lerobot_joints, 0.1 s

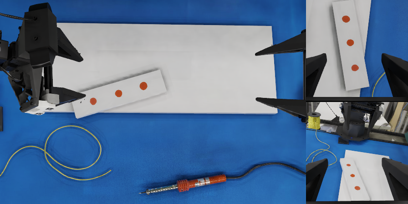R joints 2 -55 70 -1 -15 -9, -7 -182 284, -2 100 -2, 98 2 18, 65. L joints 2 -30 45 -1 27 -8, 10 133 202, 3 -68 -74, -99 -14 9, 65. Camera -150 4 771, 20 -2 -98, 2 -100 2
{"right_j1.pos": 2.2, "right_j2.pos": -55.3, "right_j3.pos": 69.6, "right_j4.pos": -1.1, "right_j5.pos": -14.6, "right_j6.pos": -8.6, "right_grip.pos": 100, "left_j1.pos": 2.3, "left_j2.pos": -30.2, "left_j3.pos": 45.4, "left_j4.pos": -0.7, "left_j5.pos": 27.0, "left_j6.pos": -7.8, "left_grip.pos": 100}

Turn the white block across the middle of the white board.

{"right_j1.pos": 2.2, "right_j2.pos": -55.3, "right_j3.pos": 69.6, "right_j4.pos": -1.1, "right_j5.pos": -14.6, "right_j6.pos": -8.6, "right_grip.pos": 100, "left_j1.pos": 2.7, "left_j2.pos": -22.0, "left_j3.pos": 36.4, "left_j4.pos": -0.7, "left_j5.pos": 37.4, "left_j6.pos": -9.8, "left_grip.pos": 100}
